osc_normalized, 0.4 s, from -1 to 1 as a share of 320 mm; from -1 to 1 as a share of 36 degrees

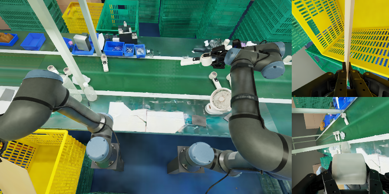R 448 -289 456, 20 88 -43, -15 -41 -90, 55. L -72 764 203, -66 -39 -64, 75 -34 -57, 4. Camera -156 34 1023, 52 0 -85, 4 -100 3

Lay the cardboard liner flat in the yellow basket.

[0.000, 0.000, 0.000, 0.000, 0.000, 0.000, 0.67, -0.013, 0.002, -0.059, 0.072, 0.038, 0.094, 1.00]
